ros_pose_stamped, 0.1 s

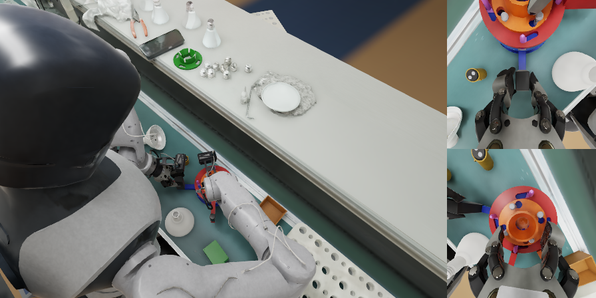R 363 -9 91, 27 42 -87, 84 -54 0, 79. L 269 104 72, 40 -46 -79, -75 -66 0, 26. Camera 64 -334 1065, 38 35 -85, 68 -74 0
right_pose: {position: {x: 0.3634, y: -0.0093, z: 0.0907}, orientation: {x: -0.848, y: -0.464, z: -0.225, w: 0.124}}
right_gripper: {position: 0.0788}
left_pose: {position: {x: 0.2695, y: 0.1045, z: 0.0720}, orientation: {x: 0.862, y: -0.389, z: 0.295, w: 0.136}}
left_gripper: {position: 0.0261}

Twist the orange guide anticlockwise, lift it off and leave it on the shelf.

right_pose: {position: {x: 0.3643, y: -0.0053, z: 0.0852}, orientation: {x: -0.846, y: -0.467, z: -0.224, w: 0.125}}
right_gripper: {position: 0.0385}
left_gripper: {position: 0.0000}
